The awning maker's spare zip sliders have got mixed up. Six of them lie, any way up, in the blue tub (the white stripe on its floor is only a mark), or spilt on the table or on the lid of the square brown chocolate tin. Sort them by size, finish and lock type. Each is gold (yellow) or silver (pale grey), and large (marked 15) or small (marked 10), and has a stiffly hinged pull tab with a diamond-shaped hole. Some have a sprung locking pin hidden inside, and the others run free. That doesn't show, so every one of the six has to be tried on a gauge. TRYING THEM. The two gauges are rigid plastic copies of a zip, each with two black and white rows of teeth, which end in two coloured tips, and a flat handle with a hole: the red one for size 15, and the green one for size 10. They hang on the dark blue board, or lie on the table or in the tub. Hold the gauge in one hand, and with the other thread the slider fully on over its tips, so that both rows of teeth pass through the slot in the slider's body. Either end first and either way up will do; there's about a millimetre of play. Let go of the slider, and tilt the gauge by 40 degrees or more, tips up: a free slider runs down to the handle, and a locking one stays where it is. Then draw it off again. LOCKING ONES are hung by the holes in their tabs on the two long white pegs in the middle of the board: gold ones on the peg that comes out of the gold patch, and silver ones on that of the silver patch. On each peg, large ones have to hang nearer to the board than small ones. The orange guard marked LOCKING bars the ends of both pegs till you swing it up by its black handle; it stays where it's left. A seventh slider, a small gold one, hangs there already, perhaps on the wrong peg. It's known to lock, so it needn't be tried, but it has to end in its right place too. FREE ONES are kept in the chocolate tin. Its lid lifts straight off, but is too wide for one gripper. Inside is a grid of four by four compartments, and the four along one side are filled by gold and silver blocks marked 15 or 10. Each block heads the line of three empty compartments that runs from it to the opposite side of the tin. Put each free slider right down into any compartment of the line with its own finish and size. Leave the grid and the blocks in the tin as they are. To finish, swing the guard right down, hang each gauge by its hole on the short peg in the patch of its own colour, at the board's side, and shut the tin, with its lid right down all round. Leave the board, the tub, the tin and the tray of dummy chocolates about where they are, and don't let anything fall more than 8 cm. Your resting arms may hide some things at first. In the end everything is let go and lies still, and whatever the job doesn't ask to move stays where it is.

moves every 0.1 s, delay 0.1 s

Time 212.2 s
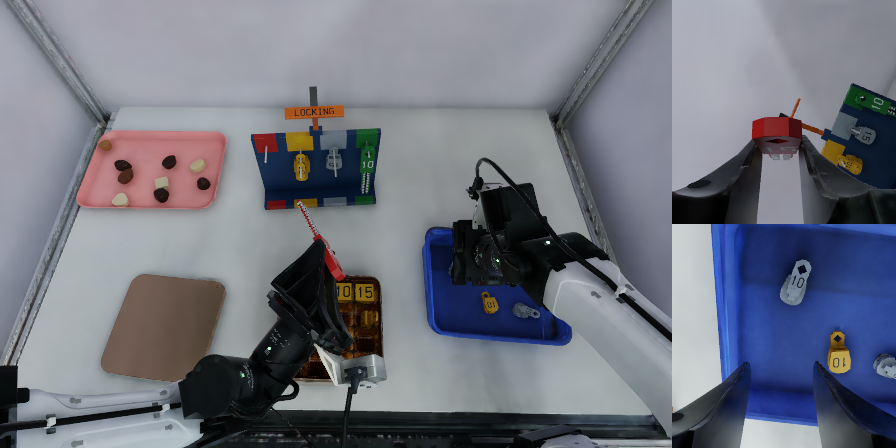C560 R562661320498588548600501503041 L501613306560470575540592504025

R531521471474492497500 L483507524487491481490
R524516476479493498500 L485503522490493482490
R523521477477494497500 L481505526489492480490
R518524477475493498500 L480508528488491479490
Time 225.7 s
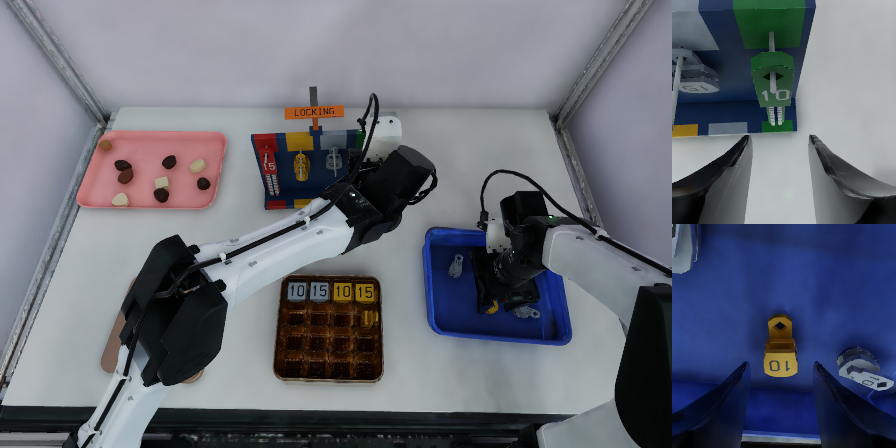C560 R575680311499599511600500509041 L518650364498545589600498503040

R499505503 L496502498
R499505502 L496501499
R499505502 L496501499
R499504502 L497501498
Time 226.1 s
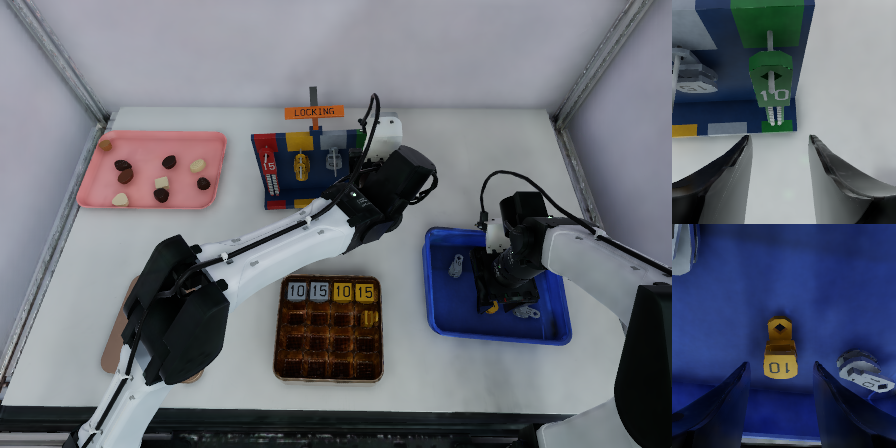C560 R575681311499599511600500509041 L518650364498545589600499503040

R499503502 L497501499
L498501499
hold
hold
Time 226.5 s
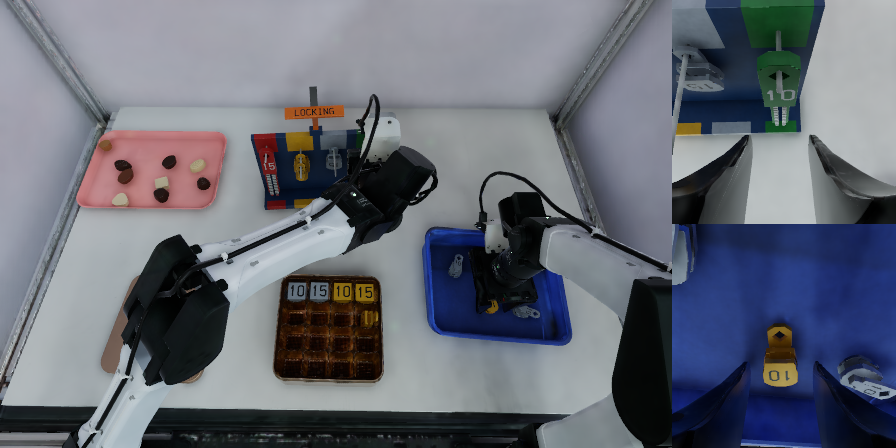C560 R575682311499599511600500509041 L517650364495544589600499506040

hold
hold
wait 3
L500500506500500501500
L501501512500498501500
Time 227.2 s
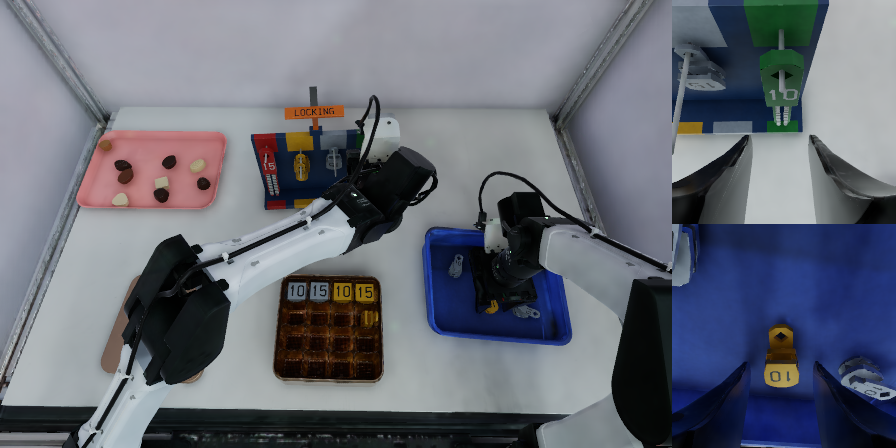C560 R575682312499599511600500509041 L516650364495544589600499506040

R500499499500499500460 L500502516
R500499499500499500460 L498504516
R500494499500499500473 L492505516499498503500
R500489499500499500479 L490503517499498503500
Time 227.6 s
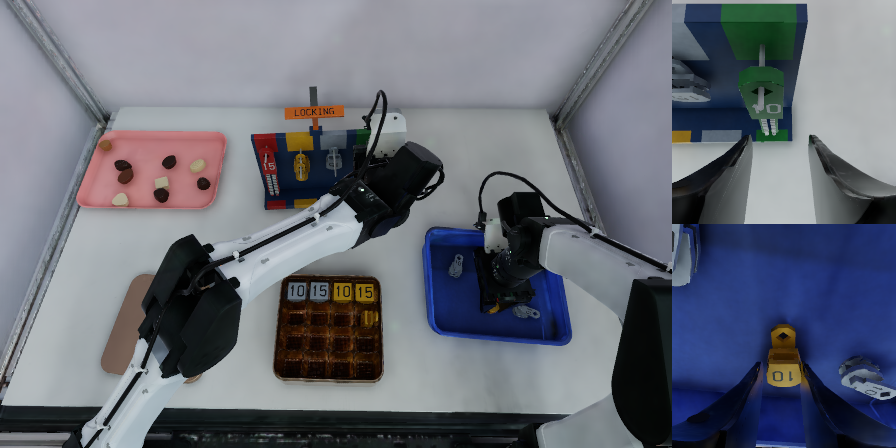C560 R575682312499599511600500509022 L519651367494544590600498507040

R500489499500499500479 L491502514
R500485501501499500479 L492502511
R500482502 L493502507
R500479503 L494501507
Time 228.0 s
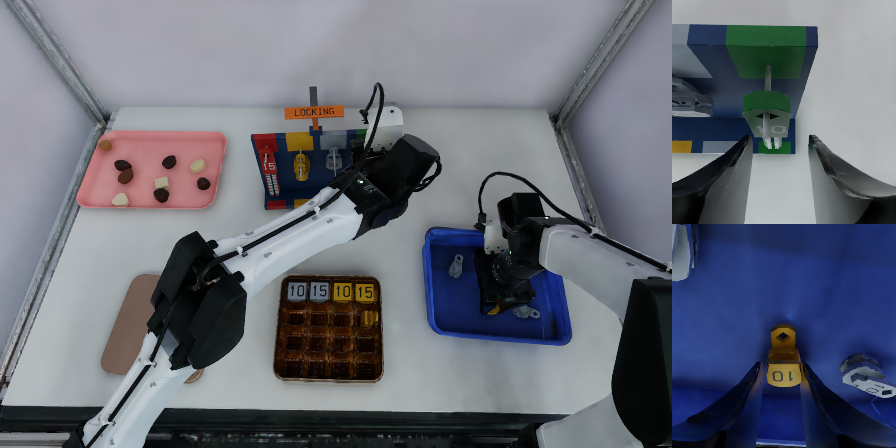C560 R575682311499600509600500509022 L518651371493544590600498509040

R500476506503499500490 L494501508
R501475507504499500490 L494501509
R500475507504499500490 L493502509
R501478506504499500490 L493503507
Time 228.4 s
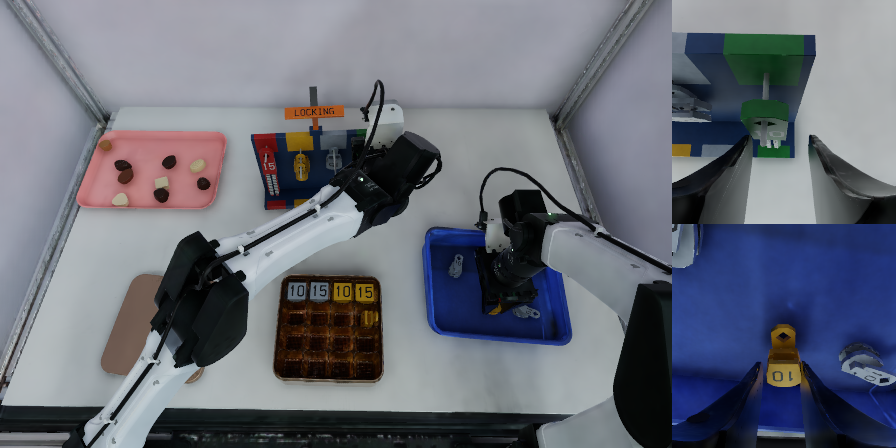C560 R575679310499600508600500509022 L518651372492543590600498509040

R501481505503499500490 L494502505
R501484506503499500490 L495501504
R501485506503499500490 L496501504
R500486506504499500490 L496501504
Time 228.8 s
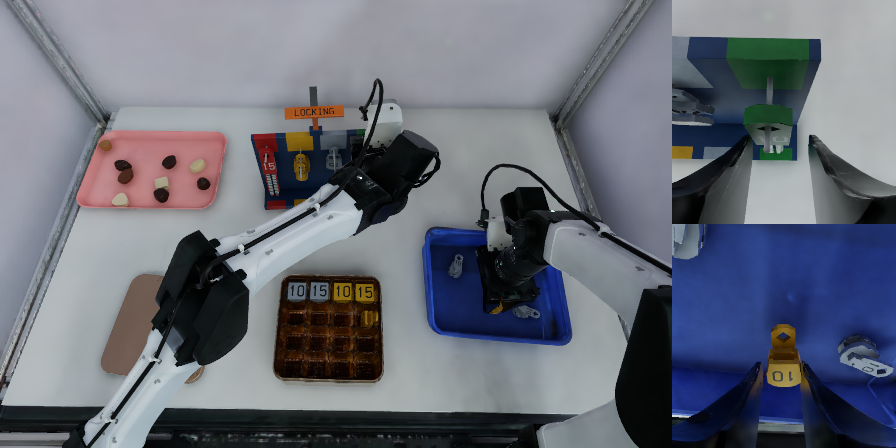C560 R575678310499600508600500509022 L518651373492544590600499510040

R501486506504499500490 L496501503
R500487506504499500490 L498501502
R500491505
R500496502
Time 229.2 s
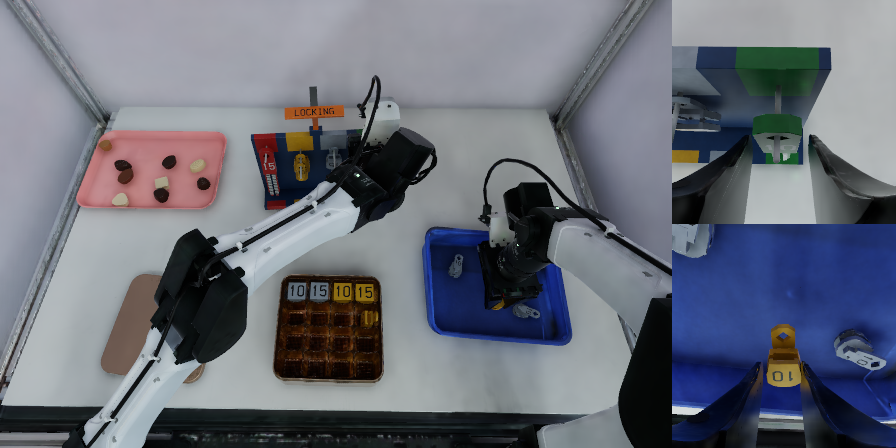C560 R575674312499599511600500509022 L516651374491544589600501509040

L502501499
R500502498
R500502499
R500502500
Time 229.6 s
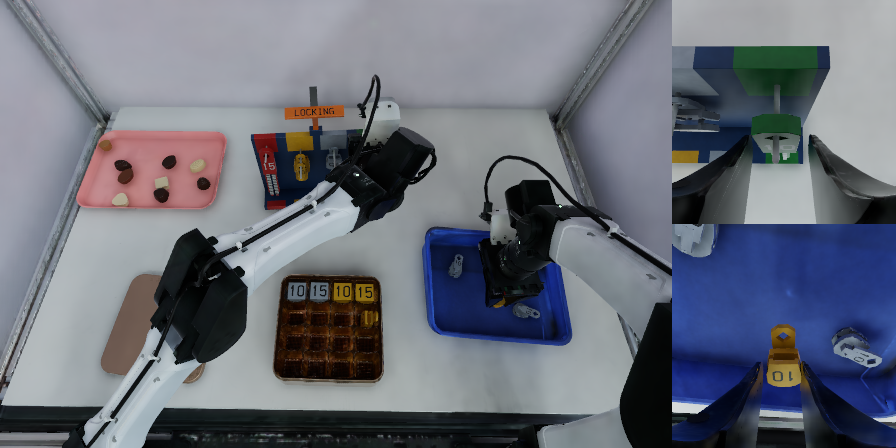C560 R575674312499599512600500510022 L516651374492544589600501509040

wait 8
R500502499
R500502499
R500502499
R500502499
R500502499
R500502499 L500500500500500500460
R500502499 L500500499500501500460
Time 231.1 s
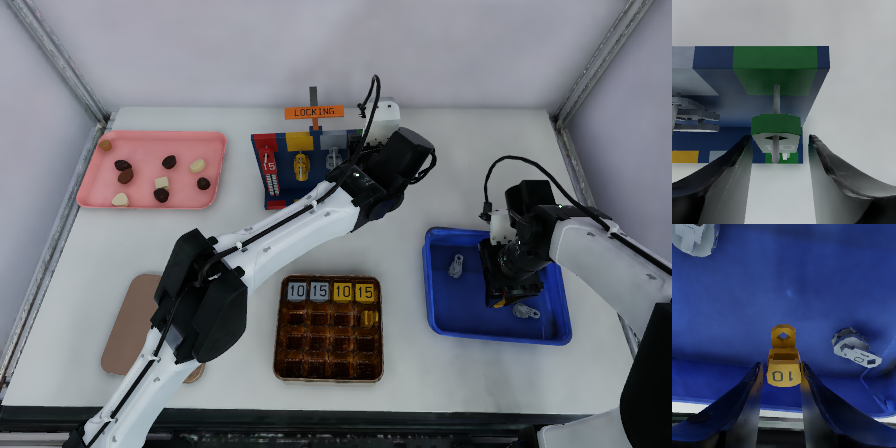C560 R575674312499599512600500510022 L516651374492544589600501509034

R500502499 L500500500500500500473
R500501499 L500500499500501499476
L501500500500500499476
L501500499500501499476
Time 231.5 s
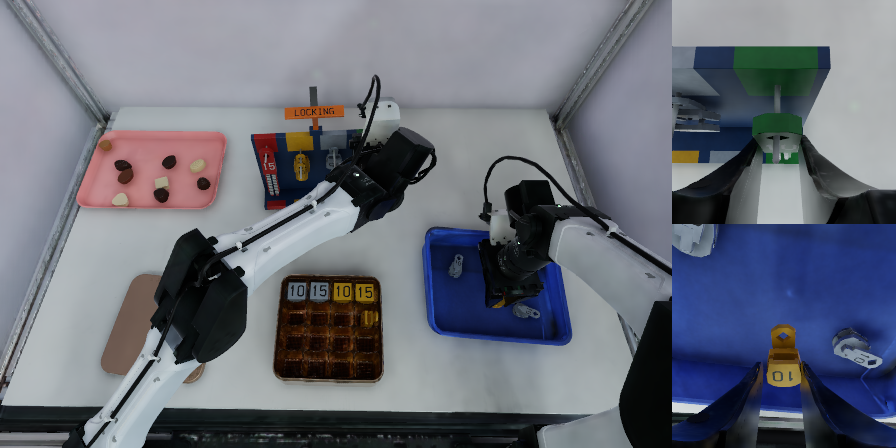C560 R575674312499599511600500510022 L516651374492544589600501509025

L500498497
L499496496
L500495489
L500494482
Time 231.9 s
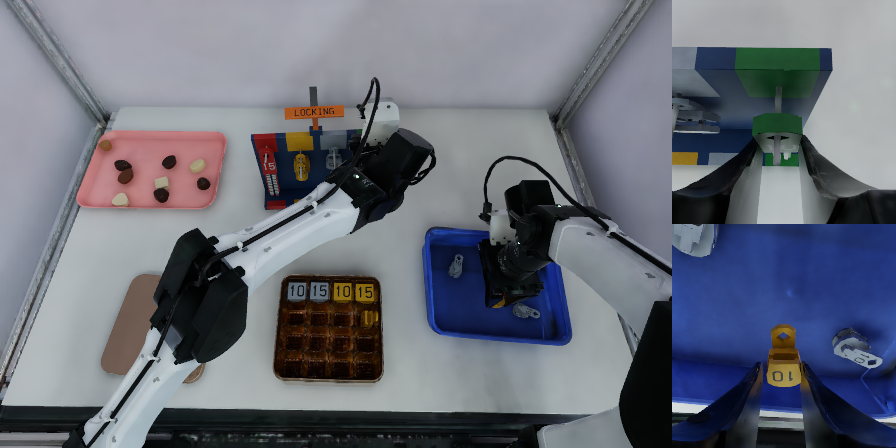C560 R575674312499599511600500510022 L516651374491543590600500510025

L500493474
L498493470
L498493471
L497493475
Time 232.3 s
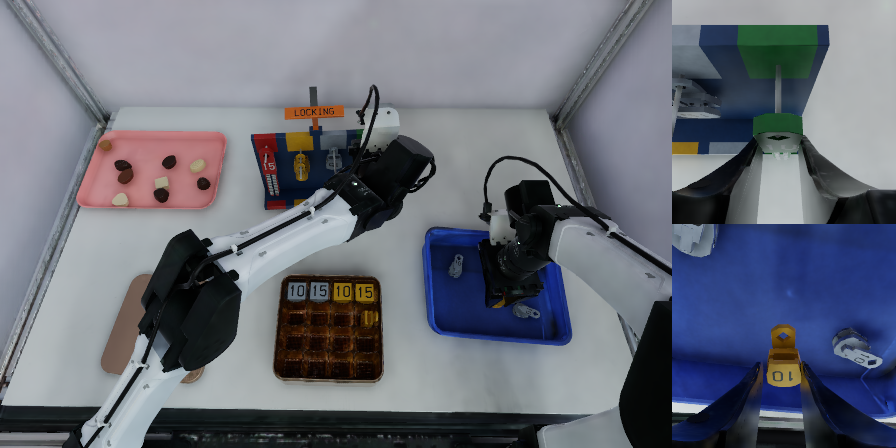C560 R575674312499599511600500510022 L516651370493543590600499508025

L498493480500499502490
L498490482502499502490
L499480486507500504490
L501473488512502505490
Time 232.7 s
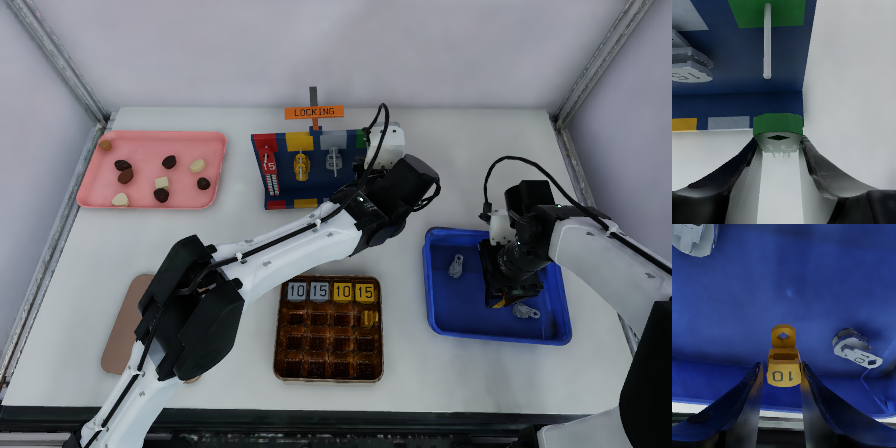C560 R575674312499599511600500510022 L517656363493547588600504505025

L505465489518505508490
L509460490522507510490
L511456491525508511490
L512453492526509511490
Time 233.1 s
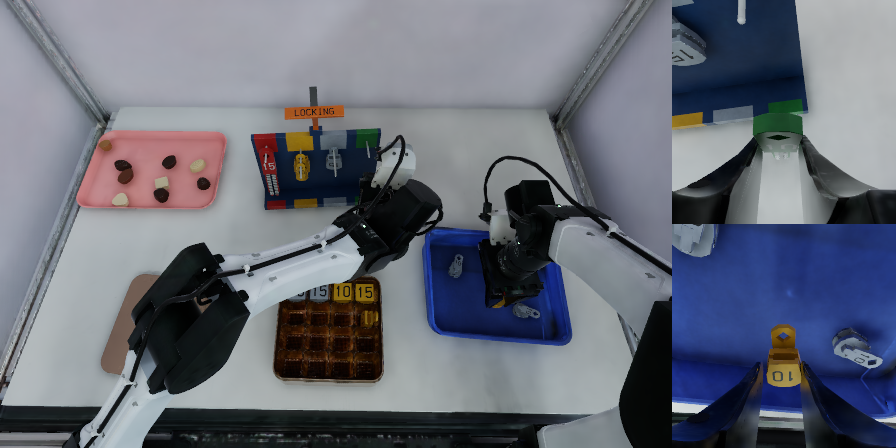C560 R575674312499599511600500510022 L519658358496538592599516498025

L510451492526509511490
L509448492527509510490
L508446491527509510490
L507445489527509510490
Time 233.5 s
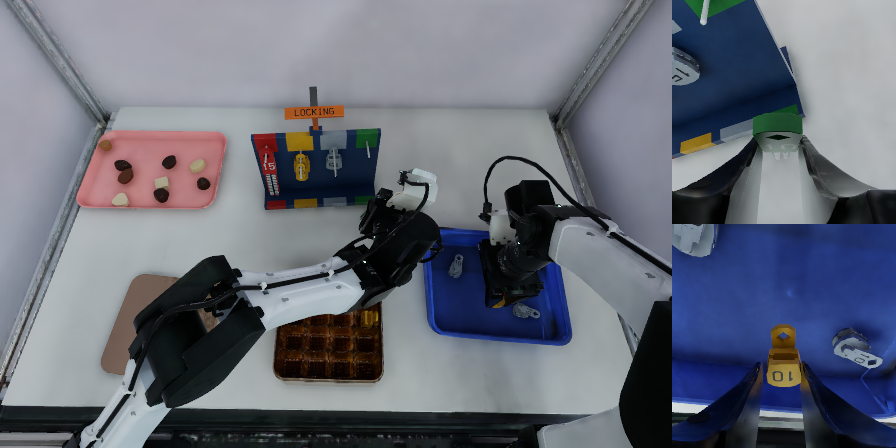C560 R575674312499599511600500510022 L523657354504522598594534489025

L506444487526510510490
L506446485526510510490
L506447484525512510490
L506446482525513510490
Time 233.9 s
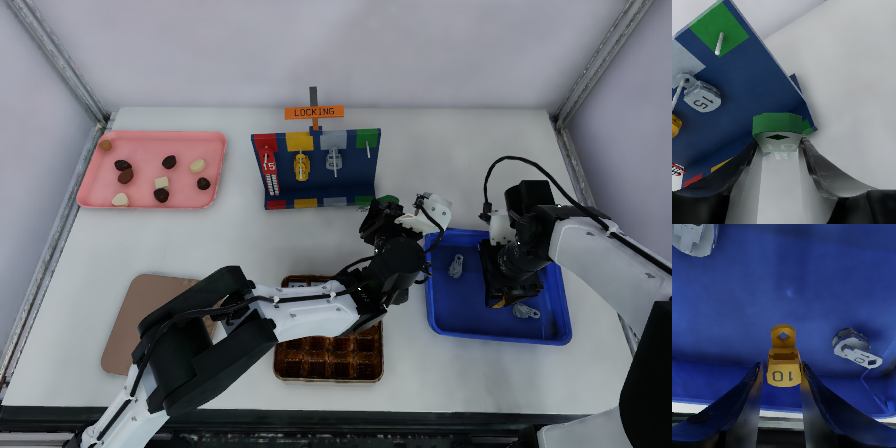C560 R575674312499599511600500510022 L524651350512504599586550487025

L506447479524514510490
L505445477524514511490
R495493499501500501490 L504441475524515510490
R490485498502500502490 L504439474524516510490
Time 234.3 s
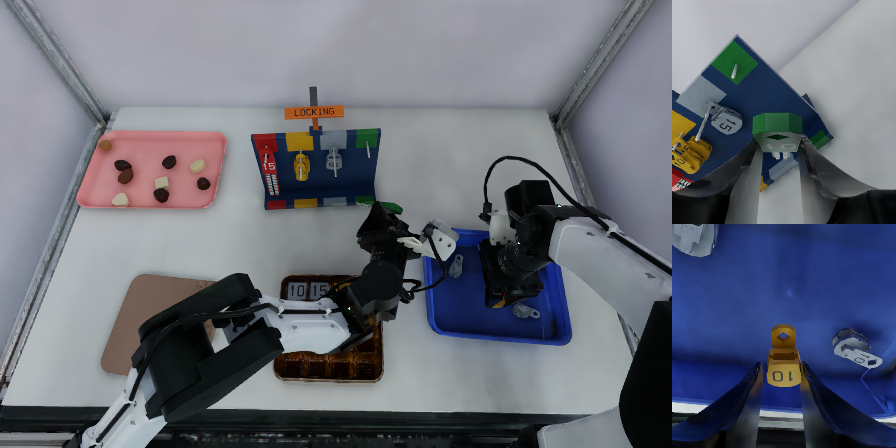C560 R575674312499599511600500510022 L524647345525492596574566486025

R482473498503499505490 L502440473523516509490
R476461498505499507490 L501443473522516509490
R477458500507500507490 L502450477519513506490
R476453503508501508490 L502453477517513505490
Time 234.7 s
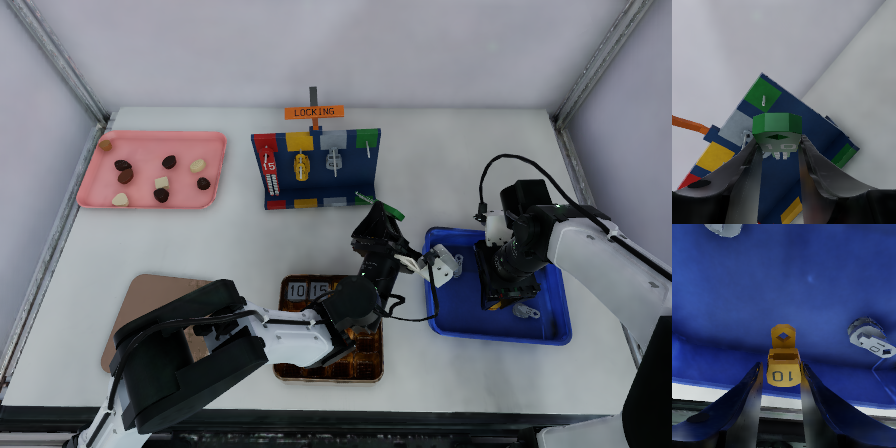C560 R571670310495599511599503512022 L524639339540482590561578488025

R474452502508501509490 L501455477516512505490
R472450500507501510490 L499457475516513506490
R477460501506501508490 L500460480513510503490
R477458500507501509490 L500459480513511502490
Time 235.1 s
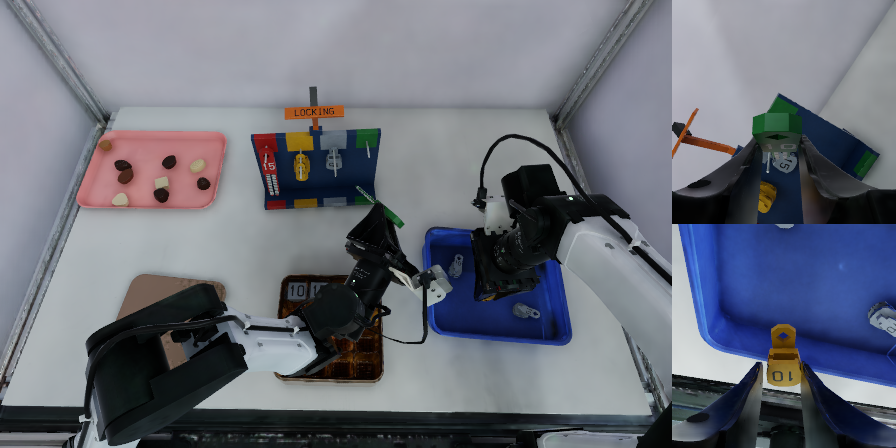C560 R564659310488598517599509513022 L523633333551478583552585491025

R476457499507500509490 L498461479513511503490
R472451499508500511490 L495462475514512504490
R477457501508500509490 L496464480512510502490
R477456500508500510490 L496462479513510501490
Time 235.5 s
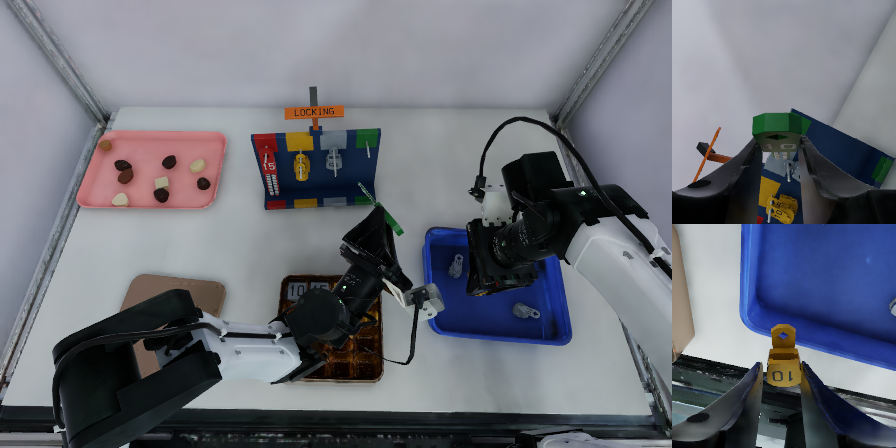C560 R558649309481596521598516515022 L522628328561476576544589493025

R476457498507500510490 L496463478514511502490
R471451498508500512490 L493464474515512504490
R476457500508500510490 L494465479513510501490
R476455499509500511490 L492463480513510500490
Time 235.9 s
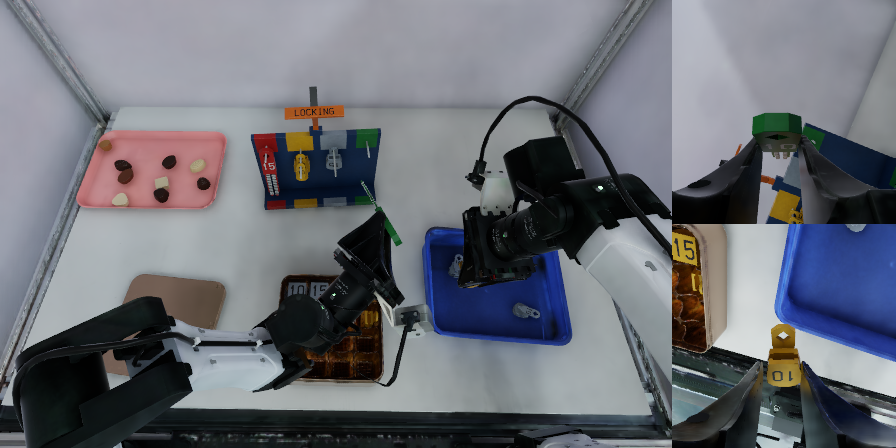C560 R552640309474593525596522517022 L522624322569474567538592497025

R476455498509500512490 L490465480514510501490
R472449498510499513490 L487467477515511503490
R477456499509500511490 L489469483513509501490
R476454499509500512490 L489468482513509500490
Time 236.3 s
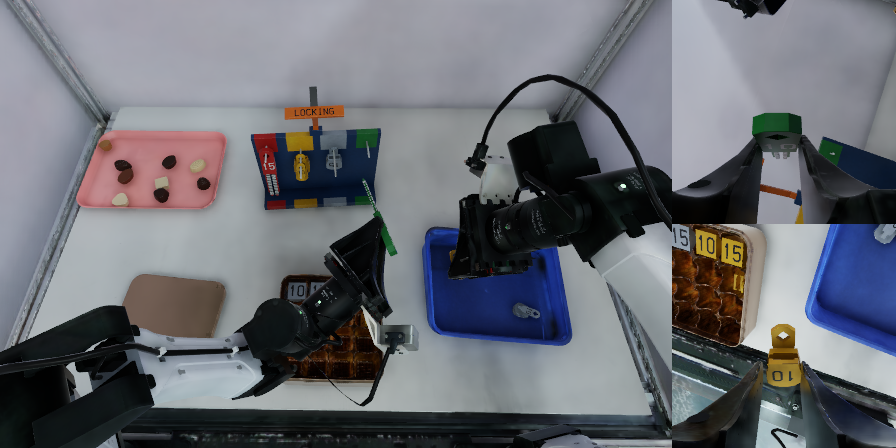C560 R546630309466589530594529520022 L519618317576471558534594502025

R475454498509500513490 L489471481514510501490
R471448498510499514490 L486473477515511502490
R476455498510499512490 L488473482513509501490
R477453498510499513490 L488472481514509500490
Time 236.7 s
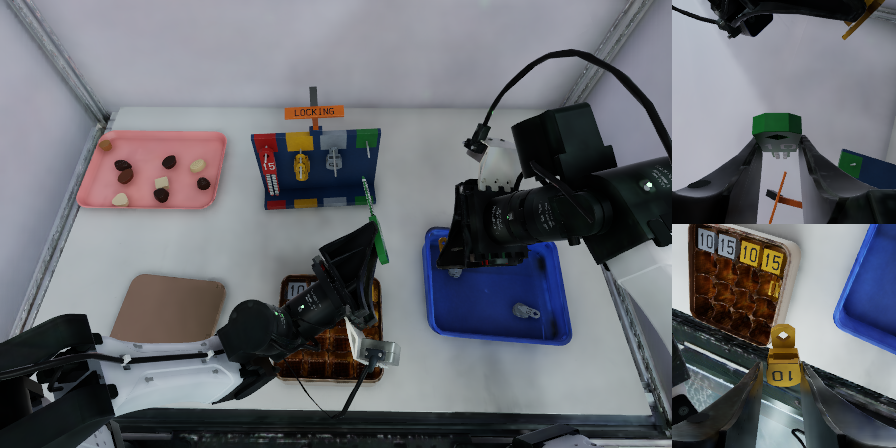C560 R540621309458584535591536522022 L517614312582469548531595508025

R476452497510499514490 L488474479515509500490
R472445498511499516490 L485477477516510502490
R476452498511499514490 L487478481513508500490
R476451498511499514490 L487474480514508499490
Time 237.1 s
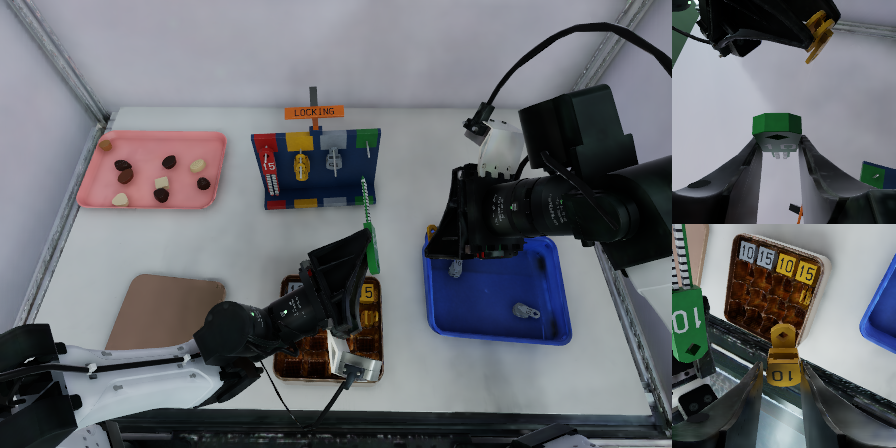C560 R533611308450578539587543525022 L514610307587467537529594516025

R475450498512499515490 L487475479515508499490
R471441500514498517490 L484477476516509500490
R476449501514498515490 L486479481514507499490
R475446502515499516490 L485478480515507499490
